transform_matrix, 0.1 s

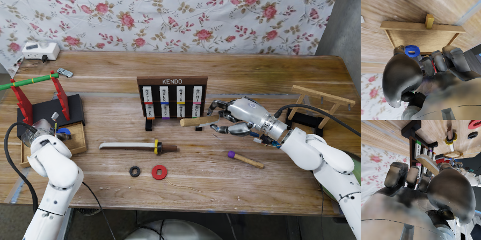R 514 -126 185, 4 89 -45, -85 -20 -48, 24, tips 31 -142 244, 31 -176 244, 29 -143 144, 51 -138 138, 63 -148 117. L 537 383 61, 24 -11 -96, 42 91 0, 49, tips -49 141 231, -47 203 231, -14 157 133, 6 160 130, 24 168 117. Camera 32 -28 877, 57 0 -82, -1 -100 0
right matrix: 0.518 -0.854 0.040 0.514 -0.403 -0.202 0.893 -0.126 -0.755 -0.479 -0.449 0.185; gripper: 0.024; thumb: 0.031 -0.142 0.244; index: 0.031 -0.176 0.244; middle: 0.029 -0.143 0.144; ring: 0.051 -0.138 0.138; little: 0.063 -0.148 0.117
left matrix: -0.876 0.416 0.243 0.537 0.401 0.909 -0.111 0.383 -0.267 0.000 -0.964 0.061; gripper: 0.049; thumb: -0.049 0.141 0.231; index: -0.047 0.203 0.231; middle: -0.014 0.157 0.133; ring: 0.006 0.160 0.130; little: 0.024 0.168 0.117

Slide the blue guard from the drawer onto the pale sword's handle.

right matrix: 0.518 -0.854 0.041 0.514 -0.403 -0.202 0.892 -0.126 -0.754 -0.479 -0.449 0.185; gripper: 0.005; thumb: 0.032 -0.142 0.244
left matrix: -0.817 0.499 0.288 0.531 0.481 0.866 -0.136 0.360 -0.317 0.027 -0.948 0.092; gripper: 0.032
